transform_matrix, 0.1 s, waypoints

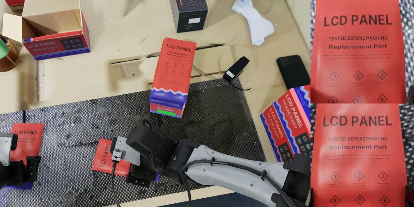R 240 113 14, 14 54 -83, 97 -25 0, 88. L 263 426 17, 57 -5 -82, -9 -100 0, 97. Camera 108 56 747, 37 -2 -93, -7 -100 0
right matrix: 0.210 0.968 0.139 0.240 0.803 -0.252 0.540 0.113 0.558 -0.002 -0.830 0.014; gripper: 0.088
left matrix: 0.818 -0.086 0.569 0.263 -0.073 -0.996 -0.046 0.426 0.571 -0.004 -0.821 0.017; gripper: 0.097

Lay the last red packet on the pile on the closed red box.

right matrix: 0.212 0.966 0.145 0.240 0.803 -0.257 0.538 0.123 0.557 0.002 -0.830 0.044; gripper: 0.069
left matrix: 0.823 -0.082 0.562 0.261 -0.064 -0.997 -0.052 0.426 0.564 0.007 -0.826 0.011; gripper: 0.098
